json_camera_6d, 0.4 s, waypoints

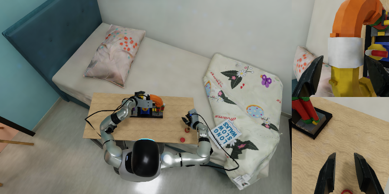R 271 140 1095, -44 -36 82, 87 -38 30, 30. L -11 6 1022, 52 -24 82, -2 96 29, 70. Camera 1226, 2 -48 -87
{"right": {"position": [0.271, 0.140, 1.095], "rotation": [-0.202, -0.853, -0.482, 0.875, -0.378, 0.302], "gripper": 0.030}, "left": {"position": [-0.011, 0.006, 1.022], "rotation": [0.853, 0.169, -0.493, -0.019, 0.956, 0.294], "gripper": 0.070}}

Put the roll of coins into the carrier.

{"right": {"position": [0.319, 0.181, 1.132], "rotation": [-0.237, -0.971, -0.044, 0.957, -0.241, 0.164], "gripper": 0.029}, "left": {"position": [-0.095, 0.022, 0.995], "rotation": [0.659, -0.110, -0.744, 0.290, 0.950, 0.116], "gripper": 0.060}}
